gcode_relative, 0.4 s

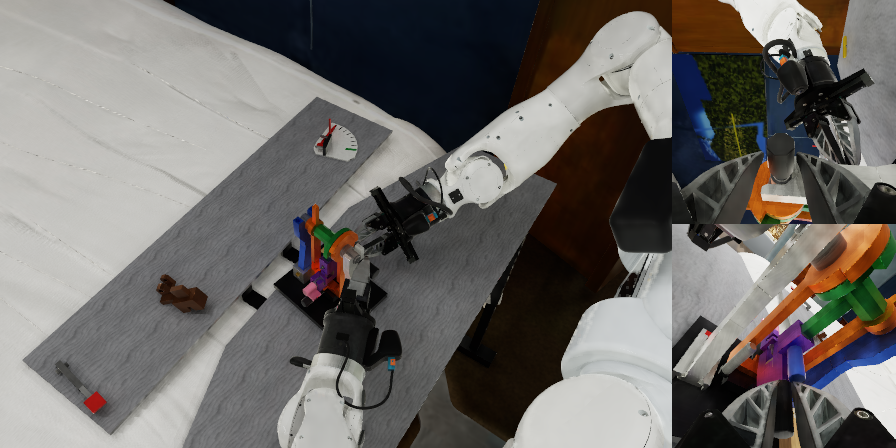R 425 -59 220, 47 83 -30, 71 -15 69, 14. L 358 13 304, 35 -94 6, -1 -7 -100, 28. Camera 108 450 1038, 36 -52 -78, -82 -57 0

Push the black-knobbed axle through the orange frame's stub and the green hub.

T1 G91 G1 X0.0 Y0.2 Z0.4 A0.0 B0.0 C0.0 S28.9
T2 G91 G1 X0.2 Y-0.1 Z0.4 A0.0 B0.0 C0.0 S28.4
